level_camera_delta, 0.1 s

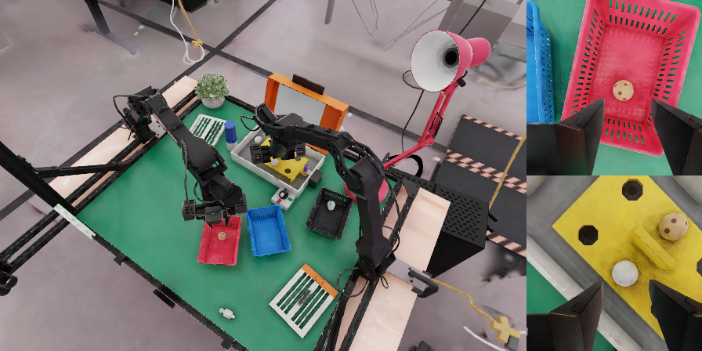R 44 836 628, -6 95 30, 98 0 18, 37. L -130 821 378, 5 95 -31, -99 1 -14, 37. Camera 914, 0 83 55, 100 0 0

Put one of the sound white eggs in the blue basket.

R500511504500500500501 L500500500500500500501
